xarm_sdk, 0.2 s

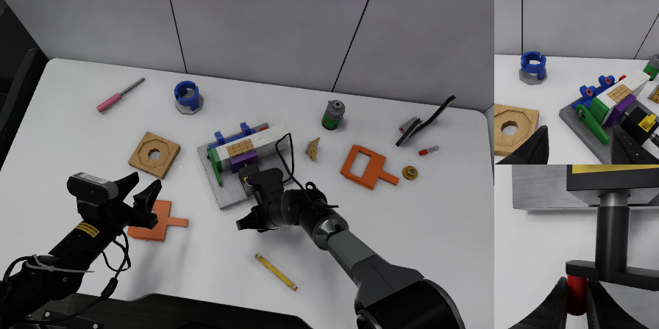R 312 -35 53, 8 35 -93, 50 -83 -26, 13. L 301 179 215, 86 -28 -42, -21 -96 21, 44. Camera 101 -46 870, 38 6 -92, 16 -99 0
right.set_servo_cartesian([312.1, -35.4, 52.9, -164.2, -14.0, 27.1])
right.set_gripper_position(107)
left.set_servo_cartesian([300.6, 179.1, 215.1, 153.8, -61.9, 11.0])
left.set_gripper_position(373)

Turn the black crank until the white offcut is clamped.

right.set_servo_cartesian([314.0, -34.6, 57.2, -164.3, -14.7, 27.5])
right.set_gripper_position(0)
left.set_servo_cartesian([300.6, 179.1, 215.2, 153.7, -61.9, 11.1])
left.set_gripper_position(363)
